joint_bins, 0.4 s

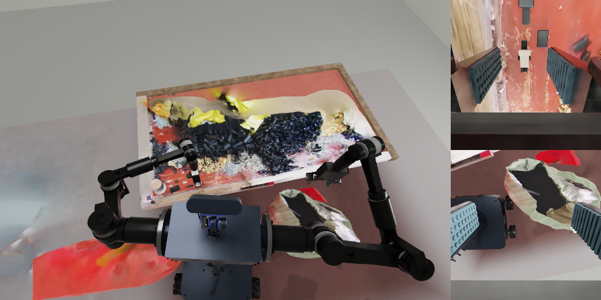R joints 33 -2 -113 103 118 27, 279 -464 367, 3 2 -100, -4 -100 -2, 84. L joints 15 68 -82 103 -83 14, 368 146 60, 0 0 -100, 96 26 0, 46. Camera -129 -31 1429, 47 1 -88, 5 -100 1

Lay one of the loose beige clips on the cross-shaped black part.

done
